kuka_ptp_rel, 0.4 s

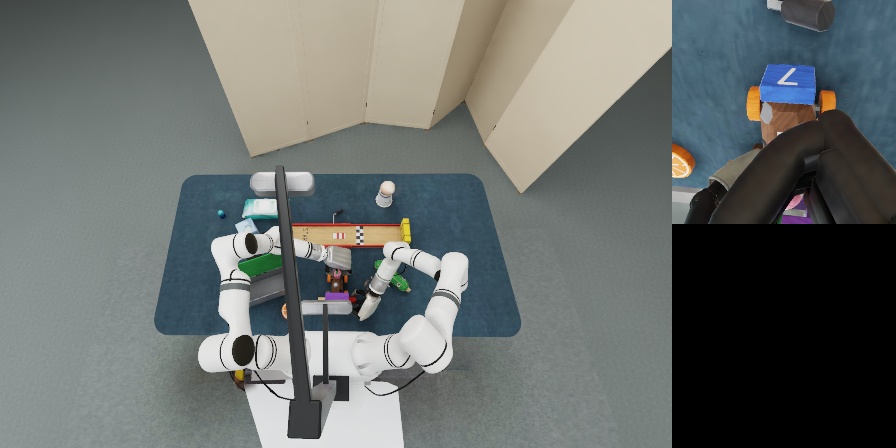R joints 49 -96 39 -70 -61 -74 -197, 204 -74 36, 45 42 -78, -87 1 -50, 22, tips -17 96 117, -34 121 143, -32 80 87, -42 81 67, -56 83 55. L joints -88 -89 11 -67 123 44 -34, 297 -18 85, -34 11 -93, -2 -99 -11, 27, tips -4 95 118, 13 124 145, 18 80 84, 35 78 77, 50 82 63. Camera -43 -29 1260, 43 1 -90, -2 -100 -2

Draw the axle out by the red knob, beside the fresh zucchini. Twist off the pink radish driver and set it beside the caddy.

R: GRIP(5.0)
L: PTP_REL {A1 -1.58, A2 2.19, A3 0.74, A4 -1.01, A5 0.66, A6 1.36, A7 -1.39}
L: GRIP(9.7)
